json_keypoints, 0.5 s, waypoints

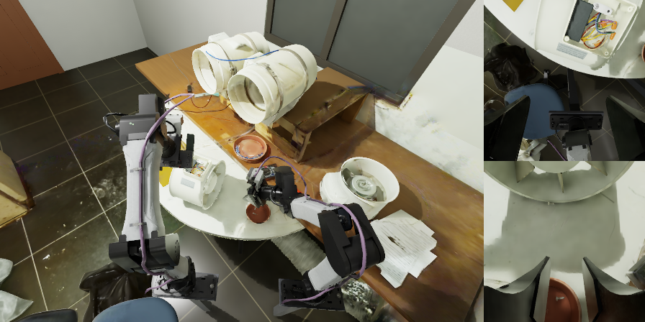R 320 23 62, 32 86 -41, 95 -32 8, 36. L 274 254 281, 46 0 -89, 2 -100 2, 87. Camera -120 34 827, 62 2 -78, 6 -100 2
{"right": {"points": [281.7, -79.5, 111.0, 293.4, 32.1, 60.0, 346.4, 14.4, 64.3]}, "left": {"points": [219.2, 255.0, 388.0, 275.2, 201.0, 282.1, 272.9, 307.9, 280.3]}}

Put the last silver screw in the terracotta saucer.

{"right": {"points": [307.0, 24.3, 60.8, 315.9, 139.6, 18.1, 369.6, 121.5, 18.2]}, "left": {"points": [219.1, 255.0, 388.0, 275.0, 200.9, 282.2, 272.9, 307.9, 280.4]}}
